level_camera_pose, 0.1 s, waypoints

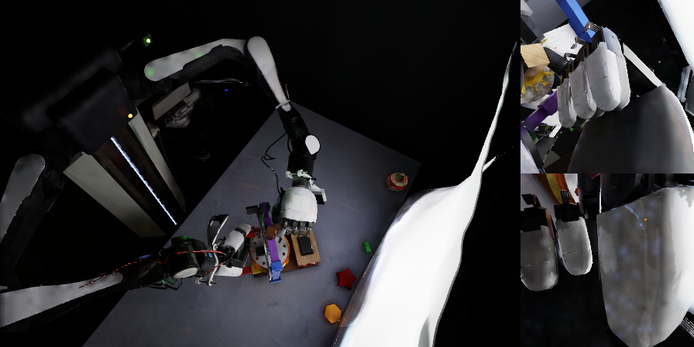R -33 777 249, 59 19 78, -5 -96 27, 18, tips 12 92 76, 10 48 81, 20 75 15, 38 74 5, 55 71 -2. L 47 776 260, -64 72 -28, 11 -27 -96, 15, tips 23 -91 74, 22 -48 74, 18 -72 14, 37 -71 2, 52 -70 -7. Camera 951, 0 87 49, 100 0 0
R492694312559519578495404527018t500500500i500500500m500500500r500500500l500500500 L512694315436572472511473404015t500500500i500500500m500500500r500500500l500500500

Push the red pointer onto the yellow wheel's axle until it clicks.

R493694312559520578496404528000 L512694315435571473510473404000
